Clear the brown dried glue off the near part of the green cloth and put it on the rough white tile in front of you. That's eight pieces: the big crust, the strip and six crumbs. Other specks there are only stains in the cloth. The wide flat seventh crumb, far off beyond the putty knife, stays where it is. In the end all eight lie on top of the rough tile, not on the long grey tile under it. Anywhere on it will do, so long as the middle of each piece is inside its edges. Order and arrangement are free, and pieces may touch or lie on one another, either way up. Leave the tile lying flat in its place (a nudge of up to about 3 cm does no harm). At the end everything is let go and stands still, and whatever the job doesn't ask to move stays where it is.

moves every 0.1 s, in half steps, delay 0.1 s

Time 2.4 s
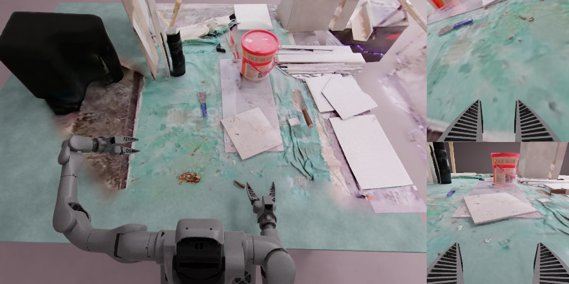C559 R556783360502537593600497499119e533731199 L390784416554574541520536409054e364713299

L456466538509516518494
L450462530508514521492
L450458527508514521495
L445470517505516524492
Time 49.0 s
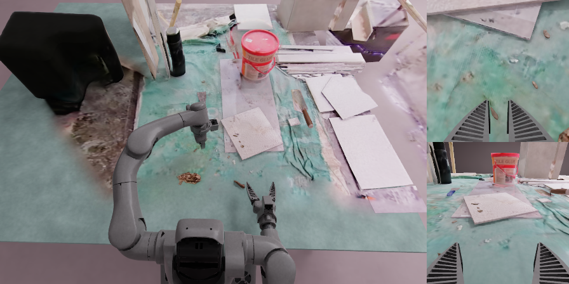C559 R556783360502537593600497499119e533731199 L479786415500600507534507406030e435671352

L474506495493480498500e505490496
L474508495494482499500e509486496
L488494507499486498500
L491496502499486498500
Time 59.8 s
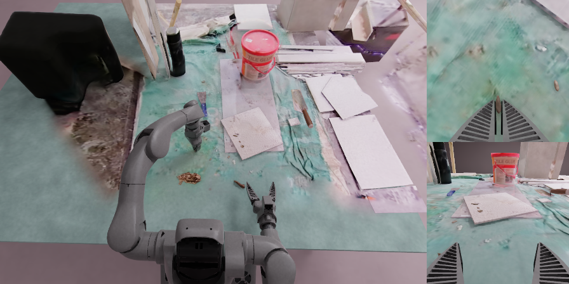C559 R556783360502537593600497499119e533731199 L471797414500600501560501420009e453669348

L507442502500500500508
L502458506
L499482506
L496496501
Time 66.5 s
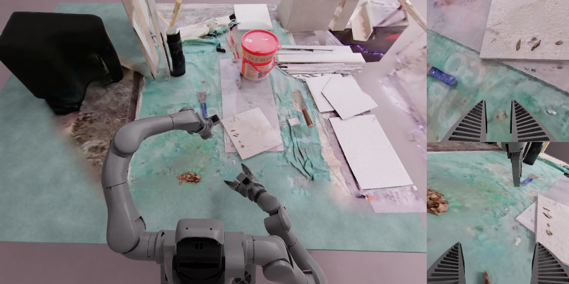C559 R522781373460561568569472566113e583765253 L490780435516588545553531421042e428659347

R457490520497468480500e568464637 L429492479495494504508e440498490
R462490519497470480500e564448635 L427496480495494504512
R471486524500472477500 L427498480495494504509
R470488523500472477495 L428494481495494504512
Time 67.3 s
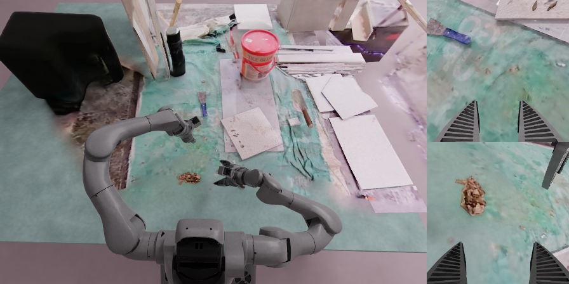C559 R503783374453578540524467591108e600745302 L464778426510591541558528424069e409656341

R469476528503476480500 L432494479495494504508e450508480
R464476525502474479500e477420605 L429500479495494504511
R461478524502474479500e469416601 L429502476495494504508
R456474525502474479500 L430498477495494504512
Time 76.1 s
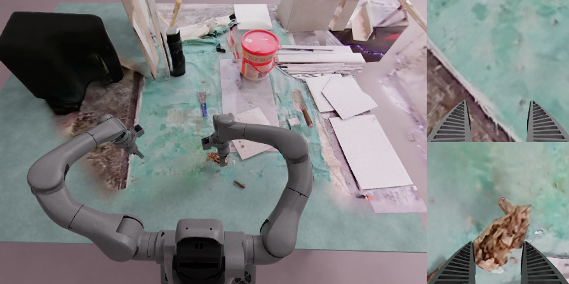C559 R509785395500600500487500599077e571682347 L392777403493596526571523434099e380652314

R566500535500522497500
R569500535500522497500
R570500537502522499500
R569502535502522499500
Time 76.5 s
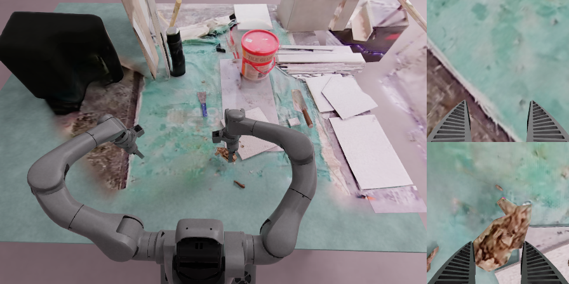C559 R521785401500600500501500600077e576683346 L392777403493596526571523434099e380652314

R569504535502524499500
R569504535499524498500
R570508533499522498500
R568510534500520497500
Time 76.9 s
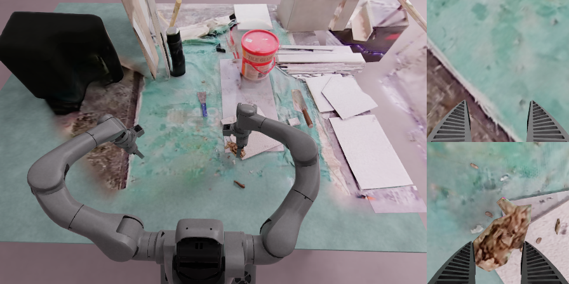C559 R534784408500600500516500599077e580684344 L392777403493596526571523434099e380652314

R567512532499520498500
R565512533500522500500
R564516532502522499500e503506500
R559518525500518497500e498506501
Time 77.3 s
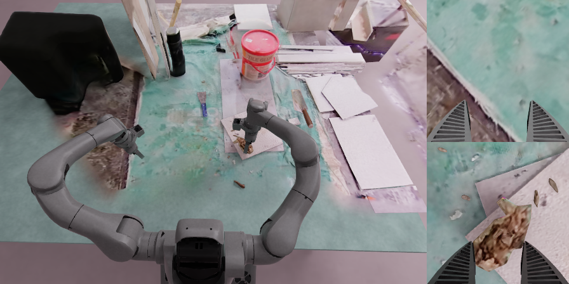C559 R547786414500600500531500595077e581687344 L392777403493596526571523434099e380652314

R538506524502510499500
R529510518500508500500
R532516513499510498500
R531516512499508498500
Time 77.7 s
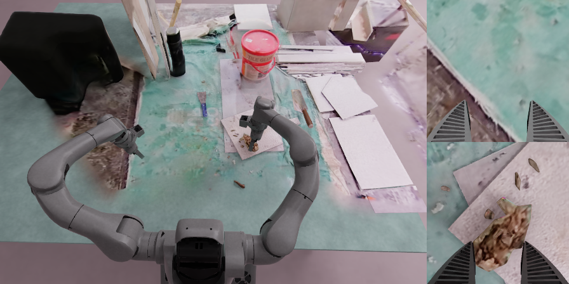C559 R554788419499600500539500592077e581688344 L392777403493596526571523434099e380652314

R523516508500506497500
R519516506
R516514505499504498500
R516510505e494494502
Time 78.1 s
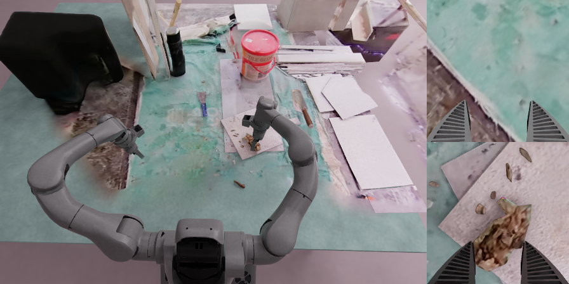C559 R558790420500600500542500591077e580690344 L392777403493596526571523434099e380652314

R512512503e496492501
R506504511503500498500
R505506506
R506510501500502500514
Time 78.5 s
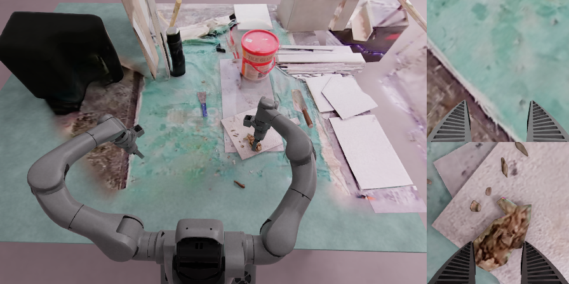C559 R559792421500600500543500590077e580690345 L392777403493596526571523434099e380652314

R506510501500502500514
R506508501500502500509
R503504500
R503504500
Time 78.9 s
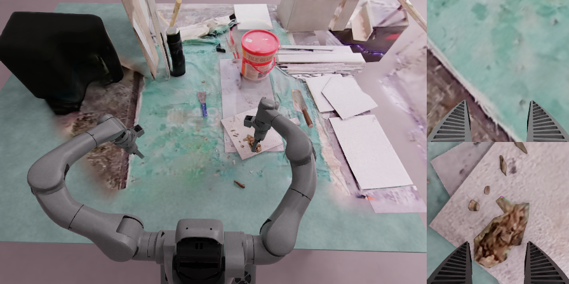C559 R560793421500600500544500590089e580690345 L392777403493596526571523434099e380652314

R503504500
hold
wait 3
R496488498500494500500
R490476497500486500500
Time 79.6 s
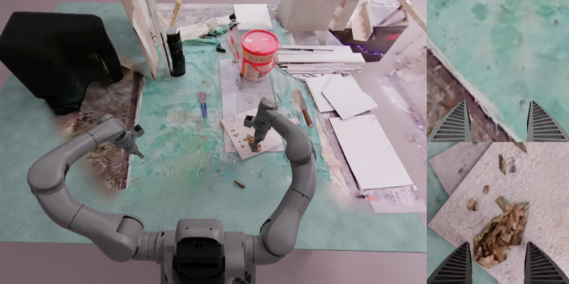C559 R559793421500600500544500590089e580690345 L392777403493596526571523434099e380652314

R474466492500476497500
R458464487500470497500
R445470484500468500492
R444478485500468500492
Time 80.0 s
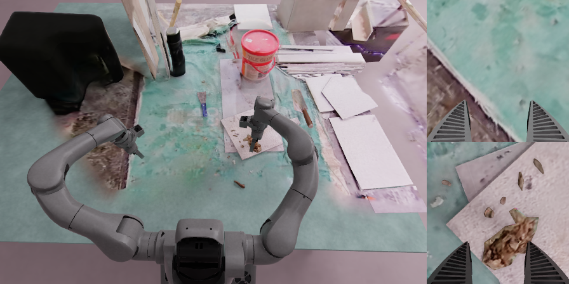C559 R553788419500600500528500596087e580686344 L392777403493596526571523434099e380652314

R442484483502468499486
R441486482502468499491
R440490483502468499486
R438492484502468499491e478474504
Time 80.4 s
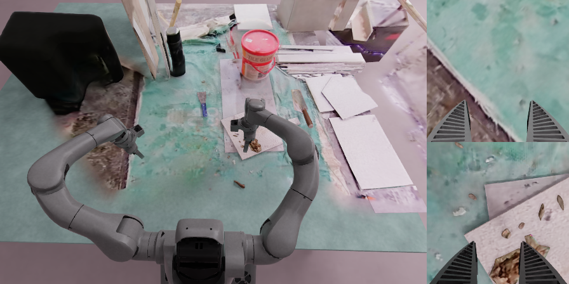C559 R541785415500600500507500600068e579682344 L392777403493596526571523434099e380652314

R437494483500466500485e475476506
R435494484500466500490
R440498483500468497486
R440500480500468497491
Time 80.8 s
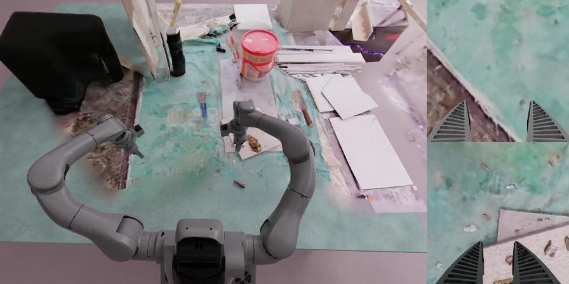C559 R528785412500600500484500599046e575678345 L392777403493596526571523434099e380652314

R437500480500468500486
R440502480500468500491
R440506480499466498494
R439508479499466498500
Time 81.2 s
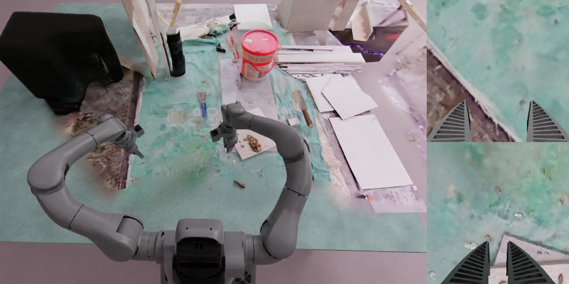C559 R515785408500600500463499593028e570677347 L392777403493596526571523434099e380652314

R439510479500468500500e464490509
R447510480502472499500e465490506
R464504489502480499500
R471504492500480497500
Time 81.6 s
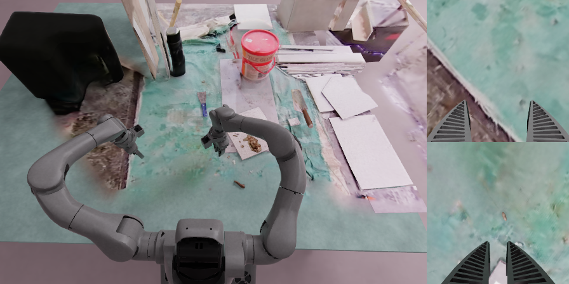C559 R504787404500600500445500583027e564677349 L392777403493596526571523434099e380652314

R472506493500480497500
R476506491500482500500
R482506493500484500500
R485506496500486500500e480488500
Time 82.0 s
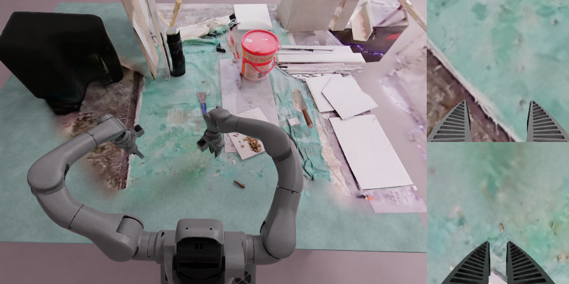C559 R499788403500600500435500576027e561677349 L392777403493596526571523434099e380652314

R486504495499488498500e480484500
R490496500502490499500
R492500499502492499500
R494504499502494499500
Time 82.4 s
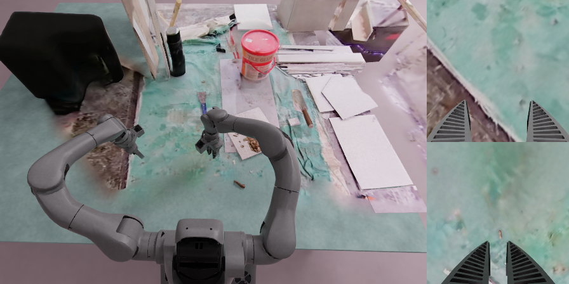C559 R496788402499600500429500571027e558676350 L392777403493596526571523434099e380652314

R494504499502494499500
R496502501
R496504498499494498500e484490499
Re487490500
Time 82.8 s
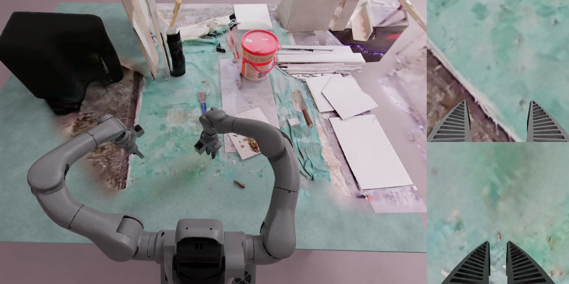C559 R494789401500600500427500569027e557676350 L392777403493596526571523434099e380652314

R497498502
R500498503
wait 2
R498510501502500499495
R497520500502498499495
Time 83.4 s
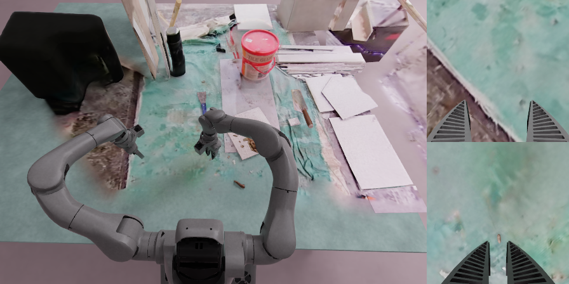C559 R494790401500600500426500567025e556675350 L392777403493596526571523434099e380652314

R500528497500498500495
R503532498
R503526498500500500495
R504520499
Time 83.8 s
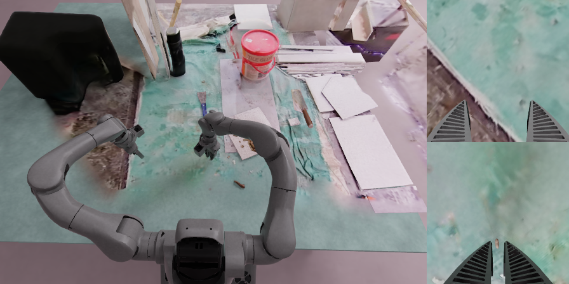C559 R493794401499600500425499567018e555677350 L392777403493596526571523434099e380652314

R506516501
R506512501
R506508501e490496500
R507508502e490494500
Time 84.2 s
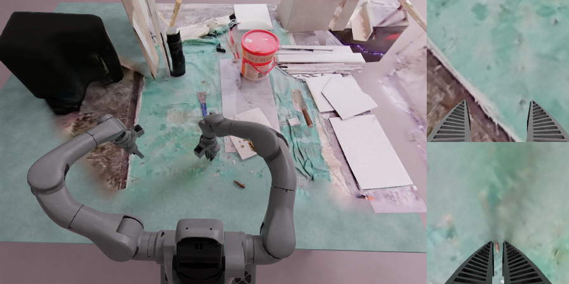C559 R493797401499600500425499566015e555678351 L392777403493596526571523434099e380652314

hold
R501502502
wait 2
R501502502500500497495
R501504502500500497495
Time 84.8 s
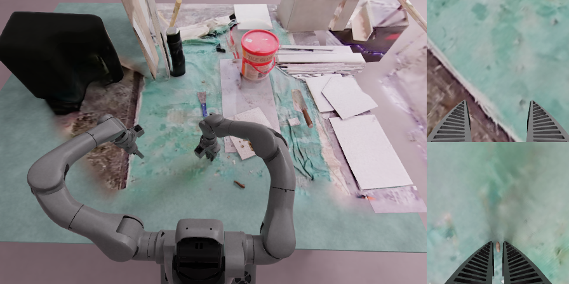C559 R493797401500600500425499566013e554678351 L392777403493596526571523434099e380652314

R502504499
R503502498
R504496499500500500495
R503488500500500500495
